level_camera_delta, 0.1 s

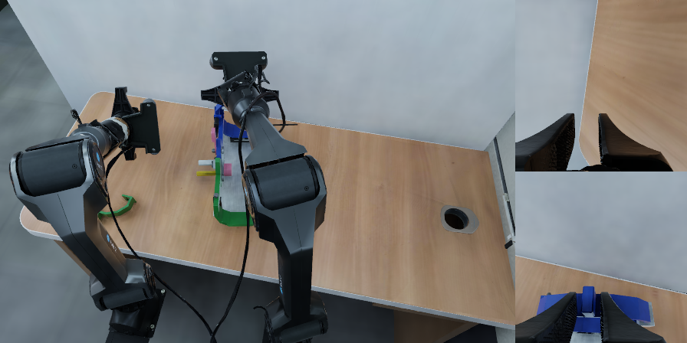R -36 643 661, -4 71 71, 100 2 3, 21. L -287 708 646, 3 60 80, 4 80 -60, 21. Camera 807, 1 82 57, 100 -1 0

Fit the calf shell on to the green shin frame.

R500500500500500500501 L466497473488484516499
